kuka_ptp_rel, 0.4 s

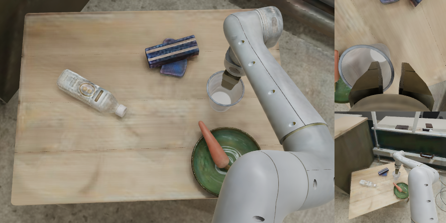R joints 2 58 35 50 -29 81 -227, 697 -110 98, -9 3 -100, 96 -26 -9, 44. Camera 229 -39 1231, 28 7 -96, 24 -97 0

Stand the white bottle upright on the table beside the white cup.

PTP_REL {A1 0.38, A2 -3.17, A3 0.22, A4 -0.59, A5 1.56, A6 2.99, A7 0.03}
GRIP(45.2)
